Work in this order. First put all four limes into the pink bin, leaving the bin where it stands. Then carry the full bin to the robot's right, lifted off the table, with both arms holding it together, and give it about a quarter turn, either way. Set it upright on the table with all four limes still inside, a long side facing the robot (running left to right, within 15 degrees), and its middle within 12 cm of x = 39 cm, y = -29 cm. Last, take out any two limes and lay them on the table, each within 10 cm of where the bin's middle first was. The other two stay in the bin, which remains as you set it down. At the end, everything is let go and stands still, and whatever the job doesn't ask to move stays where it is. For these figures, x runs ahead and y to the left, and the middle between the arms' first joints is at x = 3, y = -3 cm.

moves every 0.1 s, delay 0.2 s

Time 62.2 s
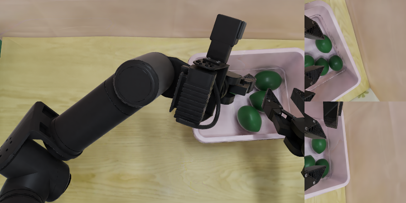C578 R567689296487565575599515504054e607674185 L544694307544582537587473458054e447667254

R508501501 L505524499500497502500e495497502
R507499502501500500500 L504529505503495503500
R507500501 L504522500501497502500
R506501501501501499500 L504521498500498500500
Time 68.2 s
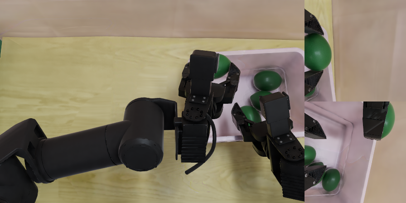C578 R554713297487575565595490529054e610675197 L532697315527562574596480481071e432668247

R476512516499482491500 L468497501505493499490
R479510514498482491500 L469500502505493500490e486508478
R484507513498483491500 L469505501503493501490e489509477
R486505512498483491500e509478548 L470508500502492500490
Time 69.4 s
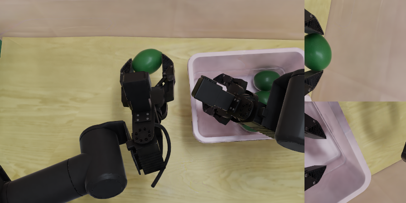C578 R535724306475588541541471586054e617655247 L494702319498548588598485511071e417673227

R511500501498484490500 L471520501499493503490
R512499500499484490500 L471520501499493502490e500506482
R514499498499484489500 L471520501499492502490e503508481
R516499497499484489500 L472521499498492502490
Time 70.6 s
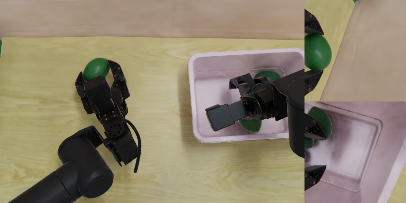C578 R550724302493597522464477590054e620621261 L462723320468549581592494540071e417677214

R519498501500492493500 L483511499498496501490e505504491
R517499501500493494500 L486509498498496501490e505505491
R517499500499490493500 L486510498499496500490
R519499500499491493500 L483510499499497501490
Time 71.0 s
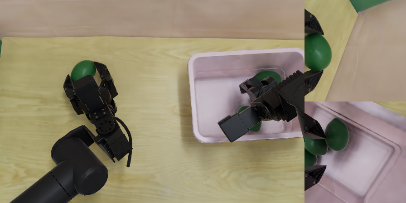C578 R559724300503598519443486581054e621613260 L452729320461550577588497547071e418678212

R512499502500496496500 L490506499
R510500501500497497500 L491505499499498500490
R511500501499496496500 L491506499
R511499501499496496500 L491506499499498500490e504503494
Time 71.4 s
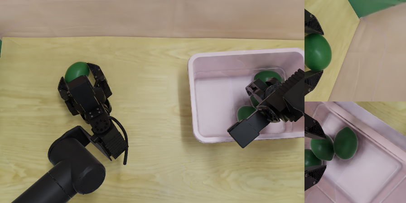C578 R564723300508598518434491574054e622609260 L447732320458551575587498550071e418678211

R509499502500496497500 L492505498e505504493
R509500501500496497500 L493505498499498500490
R510500501500497497500 L493505499
R509499501500497497500 L493505499499498500490
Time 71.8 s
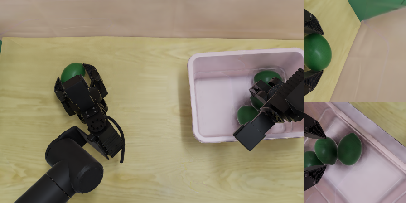C578 R567723299511598518428495570054e622607260 L444734320456551574585499552071e419679209

R506499502500498498500 L496503499
R504500502 L498502499
R503500502
R502500501
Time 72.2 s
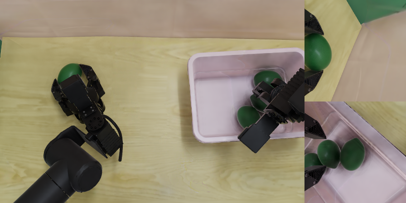C578 R569723299513598518425497567054e622606259 L442735320455552573584499554071e419679209

R502500502
R502500502
hold
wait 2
R502511502497500501535
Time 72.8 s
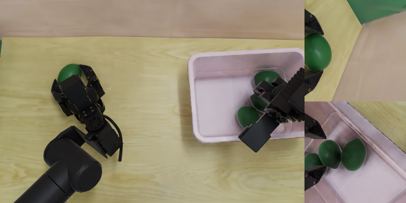C578 R569723300513597518426498567054e622606259 L442735320454552572584499554071e419679209

R503520503495500501535
R504521504496500501527
R501512502498500501511
R501509501498500501500
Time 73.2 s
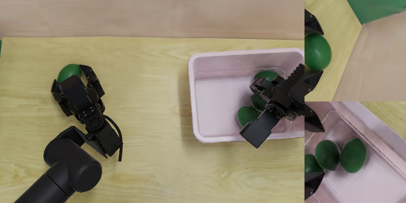C578 R571728301512598514425500567083e621607260 L442735320454552572584499554071e419679209

R500510502497499502500
R501511502
R501509502499500501500
R499508500498500502500
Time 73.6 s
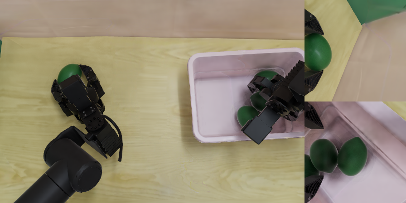C578 R571732301511599511425501566089e620609261 L442735320454552572584499554071e419679209

R500507501
R500507502498500501500
R500507500
R500504501
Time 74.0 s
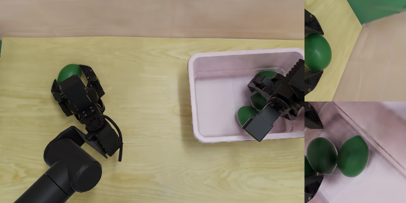C578 R572736302509599509425501566089e619611262 L442735320454552572584499554071e419679209

hold
hold
hold
R499500500500500501460 L500500500500500500520
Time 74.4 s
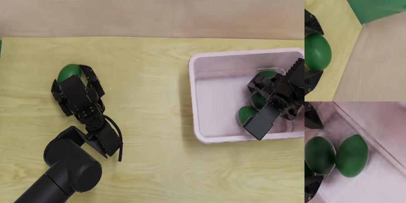C578 R572737302509599508425502566089e619612263 L442735320454552572584499554071e419679209

R499500500500500501460 L500499500500500500520
R501500500500500500460 L500499500500500500518
R500500500500500500467 L501499500500500500508
R495493502499501501467 L500497500
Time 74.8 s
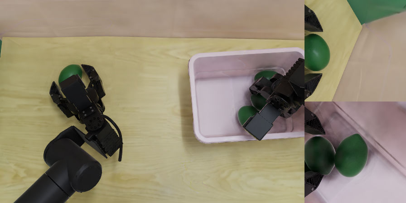C578 R572737302508599508425501566071e619612262 L442735320454552572584499554085e419679209

R491487503499502502467 L500495500
R484478507499503503490 L499490500
R479472506498504504490 L499488499500500501500
R476469507499504505490 L499487499e500501494
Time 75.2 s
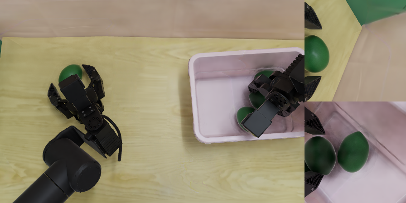C578 R570735302507600506426501567071e619611262 L441735319454552572584500554090e419679209

R476469506499504505490 L500488500e502502493
R476470505498504505490 L500488499
R475470505498504505490 L499488499500500500500
R474471504498505505490 L498488499
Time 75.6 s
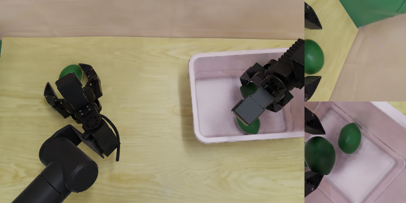C578 R560722304500600502431499572071e619607262 L440730319453552571584501554090e418679207

R473472503498505505490 L498488500501499501500
R472473502498504505490 L498488500e503502495
R472473501499504505490 L499488500e504503494
R471475500499504505490 L499489499500499501500
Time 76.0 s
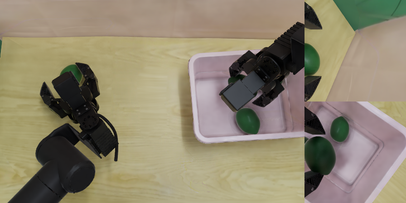C578 R550711305493600498437498578071e618604263 L438727318451552571583502555090e417678207

R469476500498504505490 L498489499
R468479500497505505490 L499488500501499501500
R467481500497505506490e491504507 L497487500
R466485499498506506490e491507508 L498487501501499501500e506504494
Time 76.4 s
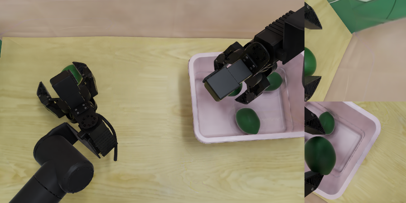C578 R538702304486599495443496582071e615603265 L437723317450551570582504557090e418678205

R465488497497506506490 L497487501e509505493
R463493497497505507490 L499489499501498500500
R463496499498506507490 L497487500
R464501497497506506490 L499487500501499501500
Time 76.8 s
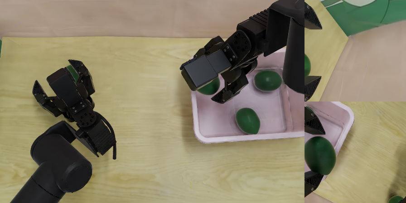C578 R524696303477597492451495587071e610604269 L435719317447550569581505558090e419679204

R464504497497506506490 L497487501501498501500e509505496
R465510497498506506490 L498487502e512506495
R466513497498505506490 L498488500501499500500
R467516496497505506490 L497488500
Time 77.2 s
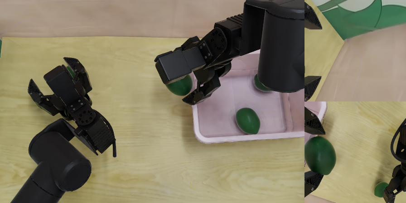C578 R509697303467594492460494592071e603609273 L433715317445549568579506560090e420680203

R468517497497506506490 L498488500501499501500
R469520497497505505490e483529505 L497489500e511506495
R470521497497504505490e483530504 L497488502e514507494
R470523496497505505490 L496489500
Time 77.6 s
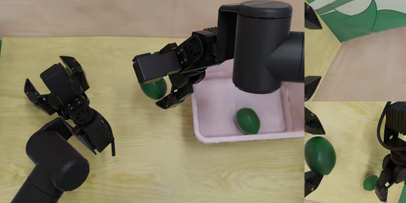C578 R496703302458590492468494595071e597617276 L432712317443548567578507562090e422681202

R471523497498505505490 L495488500
R471523496498504505490 L496489500
R472524496498504505490 L495489500e509504494
R472525496498504505490 L495488500e511505492
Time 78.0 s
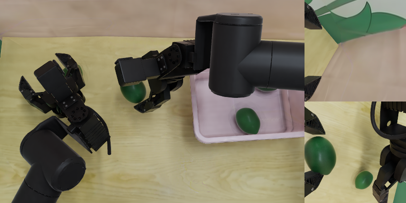C578 R484712302451587493475494597071e589628277 L430708317443548567578507562090e424682200

R472525496497504504490 L495489499502500499500
R472525497497504504490 L494488500502501499500
R472524497498504505490 L493489499501502499500
R475523497499504504490 L493488500501502500500e503501492
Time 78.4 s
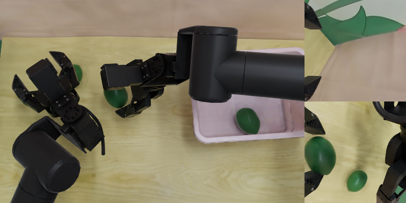C578 R474721301446584494481495598071e583636277 L428705317443547567578506562090e426683199

R479519497499503503490 L494490499501502500500e506502491
R482514498499502503490e487519492 L495492499
R490508499e493514494 L497494500
R491507497498502502490 L498494500501502499500
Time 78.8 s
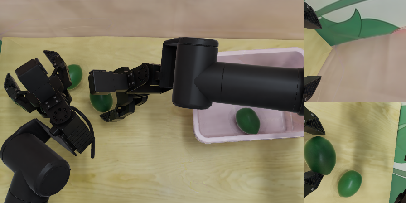C578 R464729300441581495486496599071e575644275 L425702317445548569580505560090e426683196

R491506499 L498494500e504501494
R491507499500501501490 L496493499e506502494
R491505499500501502490 L499494499
R493505499 L499494500502501500500
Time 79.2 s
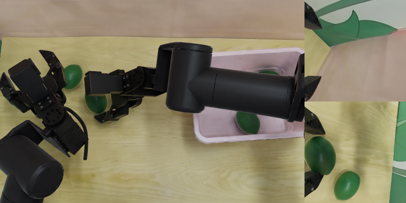C578 R460733300439579495489497599071e572649273 L423701317447548570581505558090e425682195

R494504500 L500495500
R493504500500501501490 L498495500
R493504499 L499495500e504502497
R496503499 L500496500e506502497
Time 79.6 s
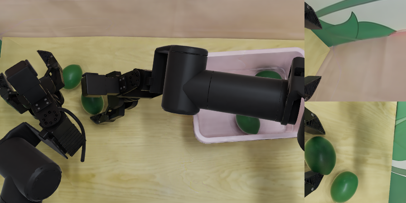C578 R457735300438578496490497599071e570651272 L422700316447547571581504558090e426682194

R498500500 L501496500
L501496500
L501497501
L501497501
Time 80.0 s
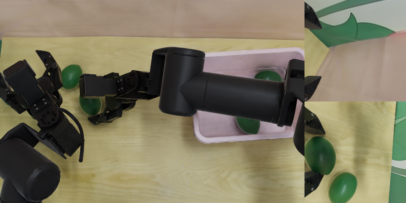C578 R456736300438578496491497600071e568652271 L422700316447547571581504558090e427683193

L501498500
L501498500
hold
hold
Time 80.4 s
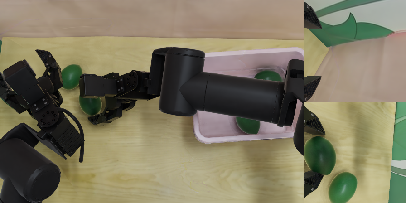C578 R456736300438578496491497600071e568652271 L422699316448547571582504558090e427683193

hold
R500500500500500500525
R500500500500500500525
R508478500501501502522
R517456500501501503511
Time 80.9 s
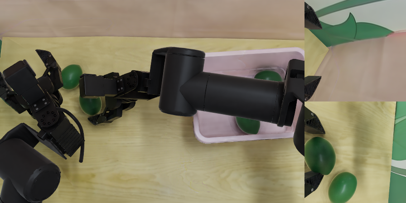C578 R456736300437578496491497600078e570651272 L422699316448547571582503558090e427683193

R520444505501500501500
R518442506500499498500
R508463504
R502486504e503497501
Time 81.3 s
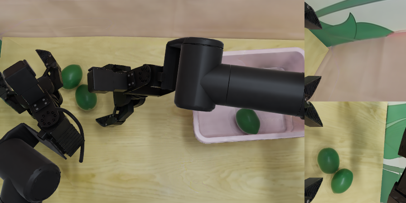C578 R462720299437577496492498600095e578646274 L422699316448547571582503558090e427683193

R502501499e501505498
R501501498
hold
hold
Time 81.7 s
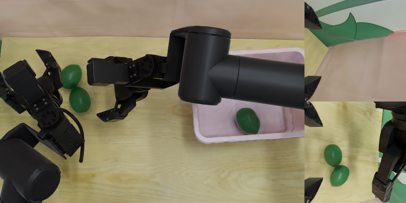C578 R463714301437578497491497600095e580643275 L422699316448547571582503558090e427683193

hold
hold
hold
hold
